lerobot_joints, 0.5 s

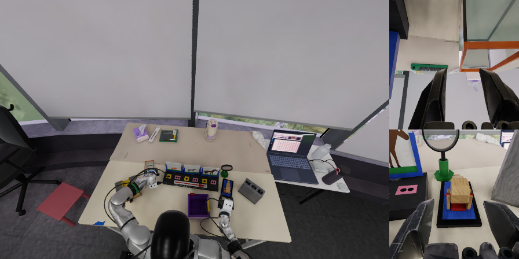R joints 13 -55 15 -22 48 -7 -35, 290 -258 69, 96 -18 -22, -19 -98 0, 54. L joints -80 66 -86 6 56 -11 -43, 406 221 89, 68 19 -71, -27 96 0, 35. Camera -56 -62 1019, 67 3 -74, 8 -100 3
{"right_j1.pos": 12.9, "right_j2.pos": -55.0, "right_j3.pos": 14.5, "right_j4.pos": -22.1, "right_j5.pos": 48.5, "right_j6.pos": -6.7, "right_j7.pos": -35.2, "right_grip.pos": 67, "left_j1.pos": -79.8, "left_j2.pos": 66.1, "left_j3.pos": -85.5, "left_j4.pos": 6.3, "left_j5.pos": 56.3, "left_j6.pos": -10.7, "left_j7.pos": -43.1, "left_grip.pos": 44}

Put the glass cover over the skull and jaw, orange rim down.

{"right_j1.pos": 12.4, "right_j2.pos": -55.8, "right_j3.pos": 12.4, "right_j4.pos": -32.6, "right_j5.pos": 67.2, "right_j6.pos": -7.2, "right_j7.pos": -23.3, "right_grip.pos": 69, "left_j1.pos": -78.5, "left_j2.pos": 55.0, "left_j3.pos": -88.4, "left_j4.pos": 27.2, "left_j5.pos": 58.8, "left_j6.pos": -12.7, "left_j7.pos": -32.1, "left_grip.pos": 42}
